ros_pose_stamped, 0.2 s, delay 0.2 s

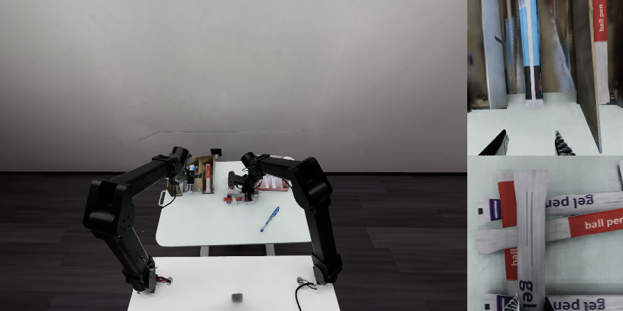R 358 -53 50, -1 33 -94, 100 -9 -4, 17. L 385 216 125, 32 0 -95, -3 -100 -1, 32. Camera -87 -9 863, 64 0 -77, -4 -100 -3
right_pose: {position: {x: 0.3580, y: -0.0534, z: 0.0504}, orientation: {x: -0.729, y: -0.664, z: -0.109, w: 0.126}}
right_gripper: {position: 0.0168}
left_pose: {position: {x: 0.3854, y: 0.2161, z: 0.1249}, orientation: {x: -0.986, y: 0.014, z: -0.164, w: 0.002}}
left_gripper: {position: 0.0325}

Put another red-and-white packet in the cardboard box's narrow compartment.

right_pose: {position: {x: 0.3739, y: -0.1149, z: 0.0842}, orientation: {x: -0.904, y: -0.395, z: -0.148, w: 0.073}}
right_gripper: {position: 0.0009}
left_pose: {position: {x: 0.3895, y: 0.1124, z: 0.1354}, orientation: {x: -0.986, y: -0.020, z: -0.166, w: 0.008}}
left_gripper: {position: 0.0340}
